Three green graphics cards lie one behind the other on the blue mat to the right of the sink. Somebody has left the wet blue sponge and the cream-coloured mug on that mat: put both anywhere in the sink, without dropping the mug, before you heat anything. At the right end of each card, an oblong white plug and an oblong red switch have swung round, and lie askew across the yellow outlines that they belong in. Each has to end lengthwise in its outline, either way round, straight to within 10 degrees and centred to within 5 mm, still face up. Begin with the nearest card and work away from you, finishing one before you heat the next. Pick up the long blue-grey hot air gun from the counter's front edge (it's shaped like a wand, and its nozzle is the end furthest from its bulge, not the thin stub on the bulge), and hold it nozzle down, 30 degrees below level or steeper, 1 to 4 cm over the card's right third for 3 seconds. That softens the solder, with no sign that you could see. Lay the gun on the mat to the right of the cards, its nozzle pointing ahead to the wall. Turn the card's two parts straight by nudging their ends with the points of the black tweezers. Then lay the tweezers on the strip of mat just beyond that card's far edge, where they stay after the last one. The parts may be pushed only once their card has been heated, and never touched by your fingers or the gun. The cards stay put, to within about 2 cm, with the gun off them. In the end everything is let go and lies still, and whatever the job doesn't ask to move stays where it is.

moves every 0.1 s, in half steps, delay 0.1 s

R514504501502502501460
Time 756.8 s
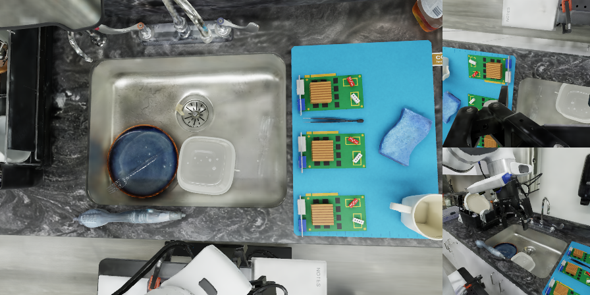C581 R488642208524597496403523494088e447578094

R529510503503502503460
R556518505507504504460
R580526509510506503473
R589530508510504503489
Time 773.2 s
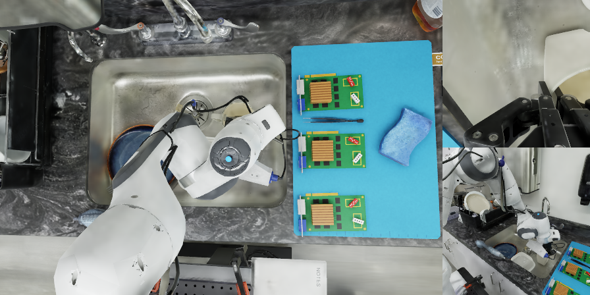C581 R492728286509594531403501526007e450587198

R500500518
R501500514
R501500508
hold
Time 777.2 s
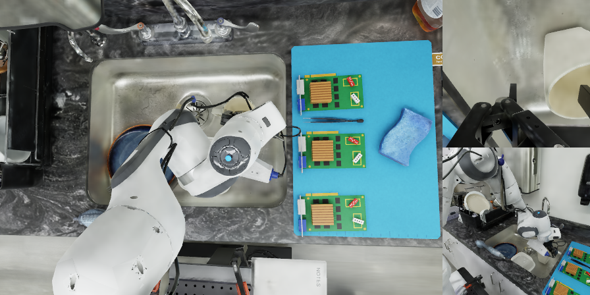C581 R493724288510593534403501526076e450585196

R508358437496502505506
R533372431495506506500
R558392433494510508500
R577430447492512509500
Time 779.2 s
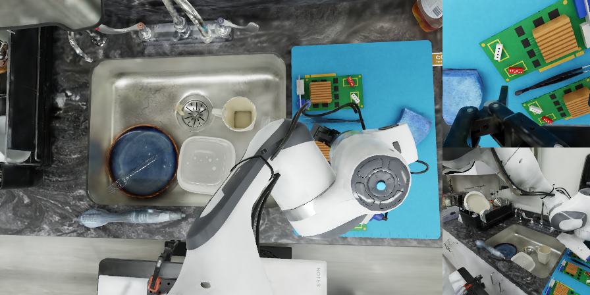C581 R543694269509597524412496547088e463576182

R605508517488510498500
R614508516488512498500
R598510516488510498500
R595512516488508498500
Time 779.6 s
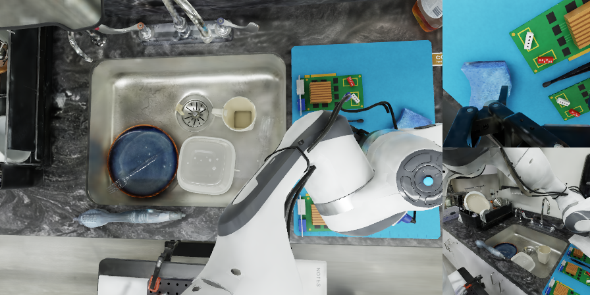C581 R556693268509597521414497552088e467580187

R584514517488508498500
R577514520491508498500
R570514519491508498500
R560514518491506498500
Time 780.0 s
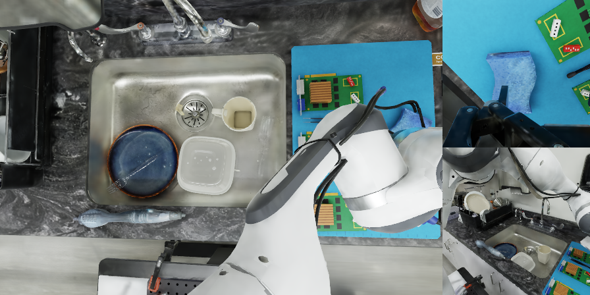C581 R566693267509598519416497555088e471583190

R552514519491506498500
R544514518491504498500
R540514517493506499500
R538514516493506499500
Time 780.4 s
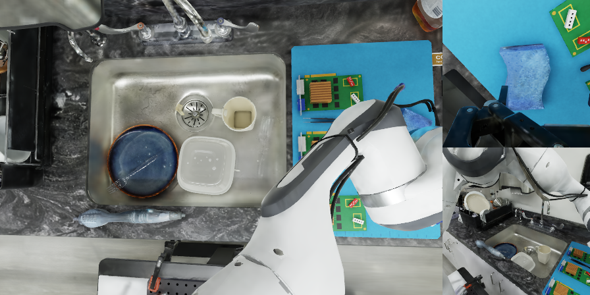C581 R571693267509598518417498556088e473586192

R538514516493506499500
R538514516491506498500
R533516517491504498500
R526516516491504498500
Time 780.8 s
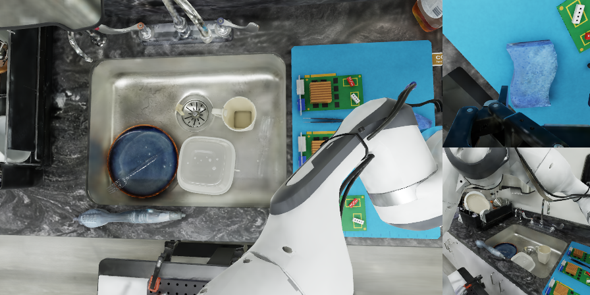C581 R574692267509598517418498557088e475587193

R520516517493504499500
R517516517493504499500
R517514517493504499500
R517514517493504499500
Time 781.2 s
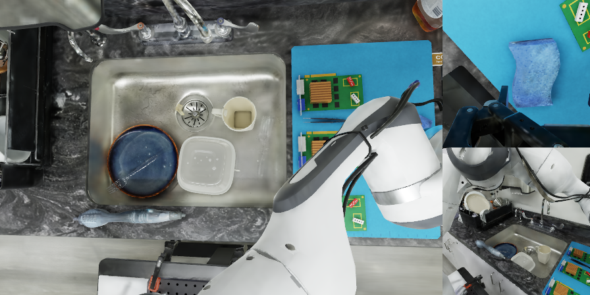C581 R575693267509598517418498557088e476588194

R517514517494504498500
R517510514495504496500
R512504510
R506498505
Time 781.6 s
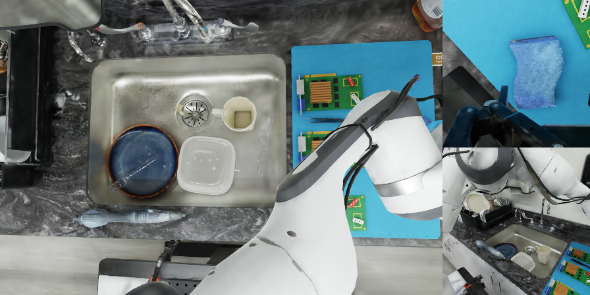C581 R576695269509599514419499558088e477591196

R503492500
R499490494
R499490492
R495494493
